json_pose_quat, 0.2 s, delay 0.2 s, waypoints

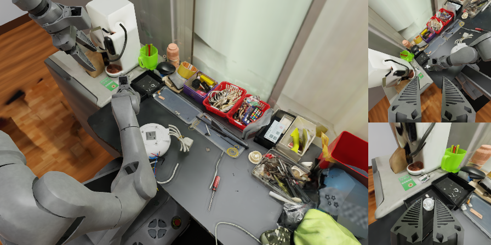R 488 256 26, 42 58 -69, 81 -59 0, 35. L 370 236 340, 34 -2 -94, -64 -74 -22, 74. Camera 93 -467 955, 41 38 -83, 69 -72 1
{"right": {"position": [0.488, 0.256, 0.026], "rotation": [0.178, -0.820, -0.418, -0.348], "gripper": 0.035}, "left": {"position": [0.370, 0.236, 0.340], "rotation": [0.053, -0.917, 0.358, -0.167], "gripper": 0.074}}

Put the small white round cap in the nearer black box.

{"right": {"position": [0.487, 0.257, 0.026], "rotation": [0.181, -0.819, -0.418, -0.348], "gripper": 0.053}, "left": {"rotation": [0.052, -0.917, 0.358, -0.166], "gripper": 0.076}}
